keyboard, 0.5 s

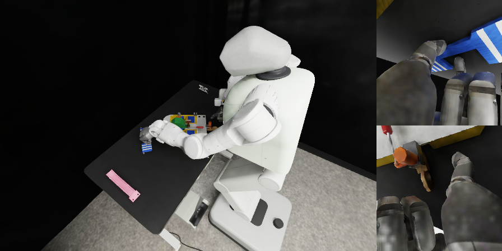R 184 871 818, -74 67 -11, -38 -26 89, 93, tips -62 -46 199, -63 -159 197, -24 -79 96, -4 -83 91, 16 -88 80. L -277 921 722, -9 97 25, -97 -2 -26, 26, tips -44 77 196, -43 111 196, -25 76 100, -5 79 94, 14 83 85. Camera 935, 0 74 67, 100 0 0

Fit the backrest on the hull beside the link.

R> z2 L> a1 f5 w2 x8 thumb 1 2 -1 index 1 -2 -1
